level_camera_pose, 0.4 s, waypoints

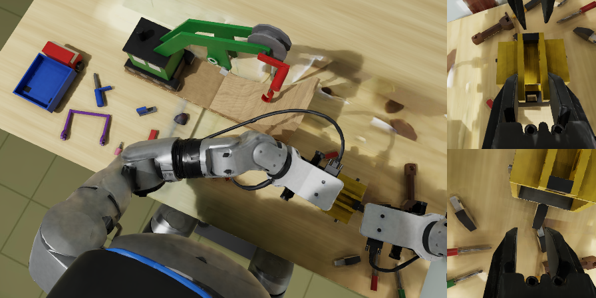R 270 633 8, -31 93 22, 26 -14 96, 27. L 187 615 57, 80 52 -30, -46 21 -86, 28. Camera 712, 0 98 21, 100 0 0
R568658252469593522526486596027 L547654264580552470454521414028

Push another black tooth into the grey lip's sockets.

R565663239463593501496497600029 L547654264580552470454521414017
